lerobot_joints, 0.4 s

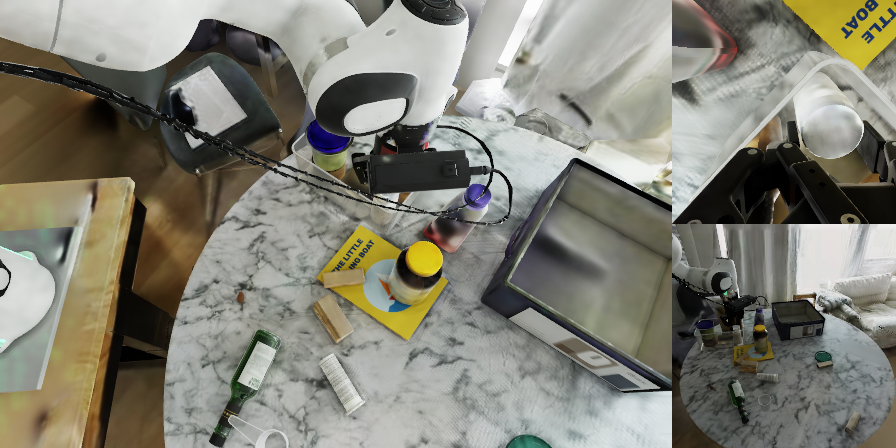R joints -1 37 14 -92 -9 129 -76, 683 138 101, 0 0 -100, -100 -1 0, 47. Camera 561 -215 661, 4 45 -89, 100 -7 0
{"j1.pos": -0.6, "j2.pos": 37.2, "j3.pos": 14.0, "j4.pos": -92.0, "j5.pos": -8.9, "j6.pos": 129.3, "j7.pos": -75.6, "grip.pos": 53}

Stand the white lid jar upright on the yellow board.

{"j1.pos": -0.2, "j2.pos": 36.9, "j3.pos": 13.6, "j4.pos": -92.0, "j5.pos": -9.0, "j6.pos": 128.9, "j7.pos": -75.5, "grip.pos": 8}
